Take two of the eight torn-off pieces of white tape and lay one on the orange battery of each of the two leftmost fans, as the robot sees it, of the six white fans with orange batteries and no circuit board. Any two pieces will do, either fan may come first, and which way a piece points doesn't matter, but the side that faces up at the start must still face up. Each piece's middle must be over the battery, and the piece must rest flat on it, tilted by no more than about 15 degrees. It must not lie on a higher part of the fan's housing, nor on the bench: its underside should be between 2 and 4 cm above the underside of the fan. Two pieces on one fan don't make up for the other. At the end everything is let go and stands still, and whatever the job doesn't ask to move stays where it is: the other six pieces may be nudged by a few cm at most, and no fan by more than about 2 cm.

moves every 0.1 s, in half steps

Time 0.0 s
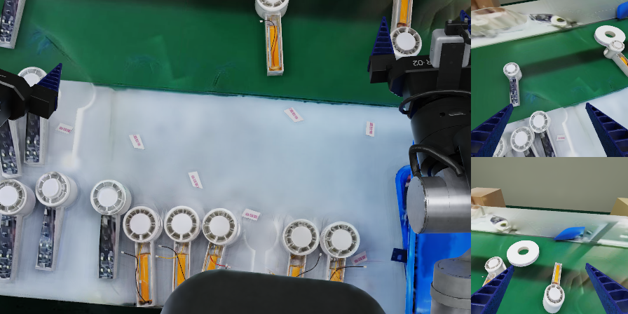C577 R563729351495527596600496507104e563725221 L428733340528560575593501464103e407718232

L513516492485496492460
L526534485470494484460
L542550479455490479460
L551560471445484479460
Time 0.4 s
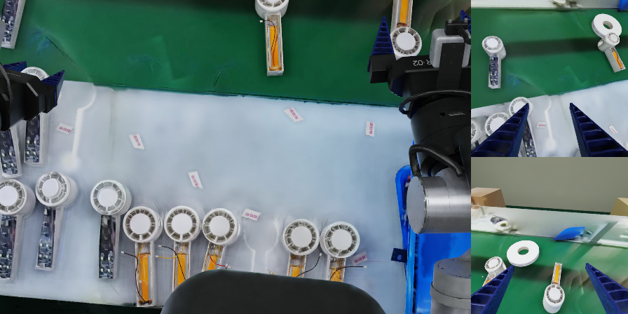C577 R563729351495527596600496507104e563725221 L434741336532574559595480474051e408717239

L553562471444480485471
L551562471444476491487
L555564471447474497500e516486561
L553564471450472502500e515482559
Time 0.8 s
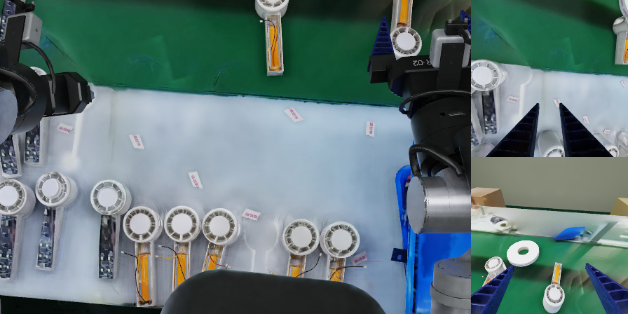C577 R563729351495527596600496507104e563725221 L445755330528591532595469505030e413716253

L547566470453470512500
L549566472458468517500
L553568469462468521500e547488551
L549568470467466524500e547482551
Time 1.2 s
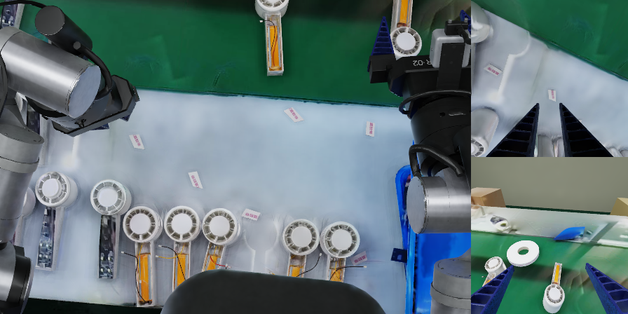C577 R563729351495527596600496507104e563725221 L455769324510599508592488537030e422714263

L530556480479476523500
L522544485486486516500
L509524493493494509500
L504506498e497494508
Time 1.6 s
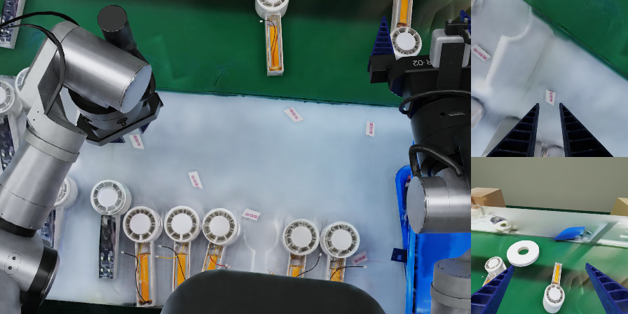C577 R563729351495527596600496507104e563725221 L459776321500600500589500546030e428713267

Le491494505
hold
hold
hold
L502504500
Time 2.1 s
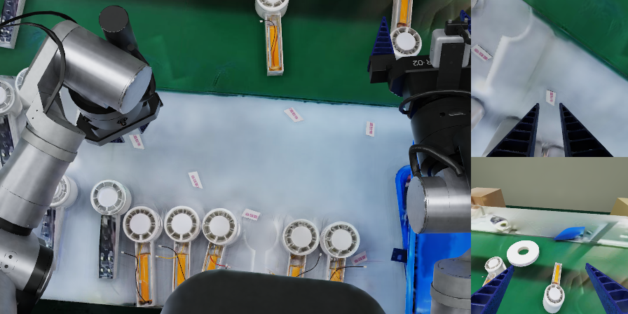C577 R563729351495527596600496507104e563725221 L458776321500600500589500546030e427712268

L504510500
L502514498
L502510498e483488508
L500510498e479486511
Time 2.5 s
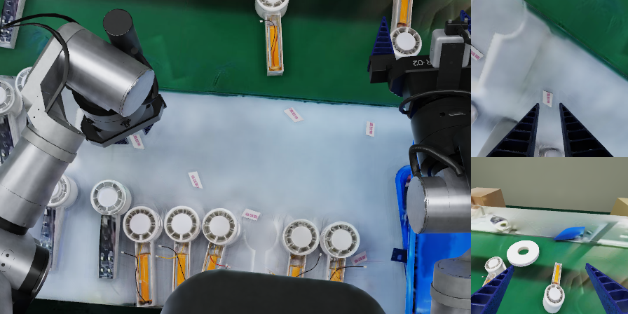C577 R563729351495527596600496507104e563725221 L459778321500600500589500546030e426711269

L494510501
L498514496
L498510498
L500508496e485490506
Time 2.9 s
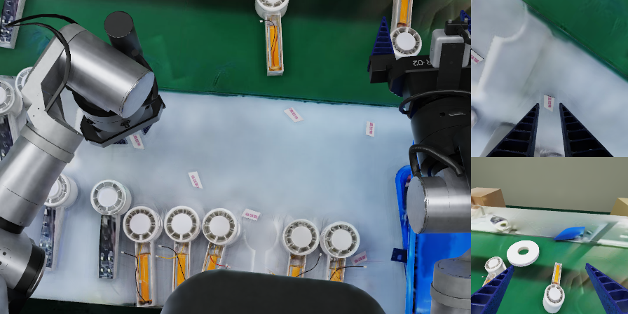C577 R563729351495527596600496507104e563725221 L459780321500600500589500546030e425710269

L501506496e483488508
L496506497
L499508494
L499508494
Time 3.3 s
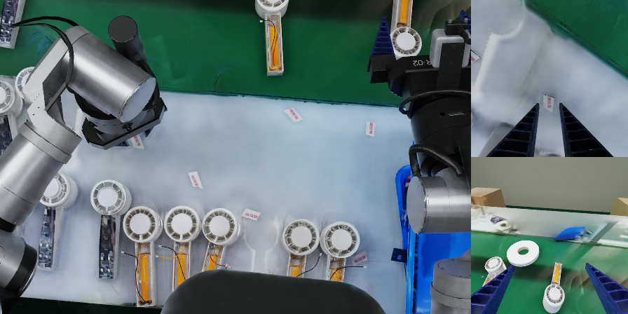C577 R563729351495527596600496507104e563725221 L459780321500600500589500546030e423709270

L499508494e489490505
L501508496e487488508
L498506498
L500506496
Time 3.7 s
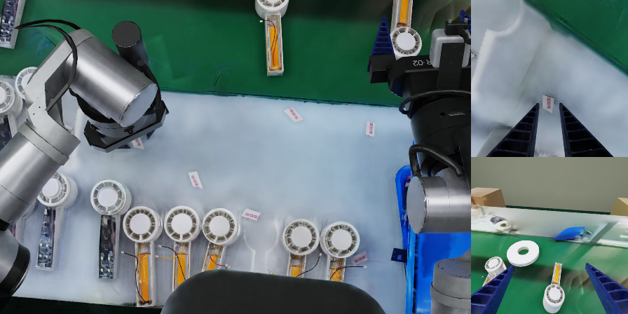C577 R563729351495527596600496507104e563725221 L460782320500600500589500546030e422708270

L498508496
L499510494
L500500500
hold
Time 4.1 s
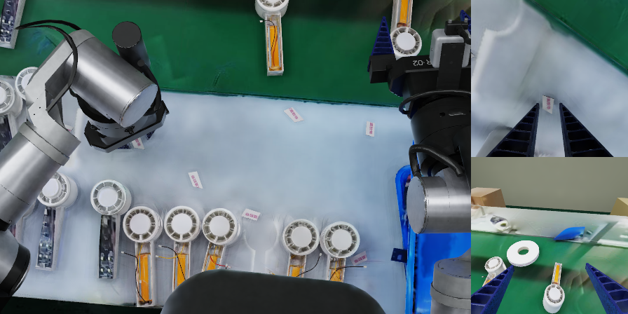C577 R563729351495527596600496507104e563725221 L460782320500600500589500546030e422708270

hold
hold
hold
L500504498500500500478
L500504498500500500478
